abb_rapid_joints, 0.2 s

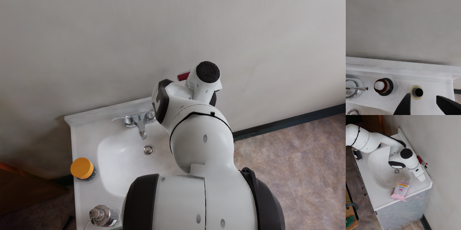R joints -24 21 2 -115 17 156 7, 634 -237 95, 34 1 -94, 4 -100 0, 44. Camera 179 -40 894, 45 -12 -89, -30 -95 -2
MoveAbsJ [-23.6,21.3,2.3,-115.3,16.5,156.1,7.0], vmax, fine, tool0;
g_MoveTo 44.2;

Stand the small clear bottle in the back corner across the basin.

MoveAbsJ [-23.9,21.1,2.7,-115.3,16.6,155.7,7.0], vmax, fine, tool0;
